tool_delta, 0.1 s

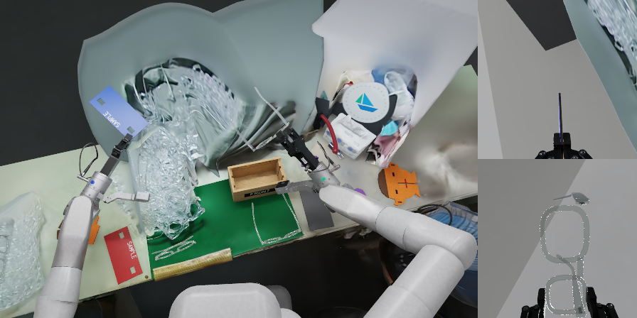R 124 828 489, -66 -41 63, -38 -54 -75, 46. L -347 902 517, 44 -11 89, -27 93 25, 3. Camera 1133, -1 90 44, 100 1 0

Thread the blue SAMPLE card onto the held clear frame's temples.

R500500500500500500455 L469518501490497506497
